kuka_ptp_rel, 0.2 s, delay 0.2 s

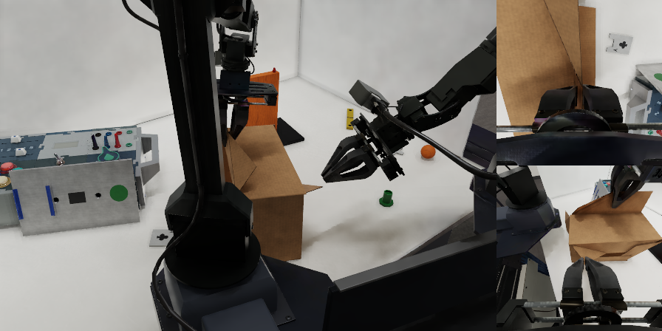R joints 67 -7 64 -16 -22 11, 116 39 154, 21 79 -57, 96 -26 -1, 0. L joints -30 -9 35 7 67 -20, 247 180 186, 0 11 -99, 25 96 11, 3. Camera -395 415 586, 76 -33 -56, -39 -92 0

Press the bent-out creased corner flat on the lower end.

R: PTP_REL {A1 0.55, A2 3.00, A3 0.45, A4 2.56, A5 -3.44, A6 -2.26}
L: PTP_REL {A1 -0.16, A2 -0.77, A3 0.72, A4 -0.03, A5 0.07, A6 -0.14}
L: GRIP(0.0)
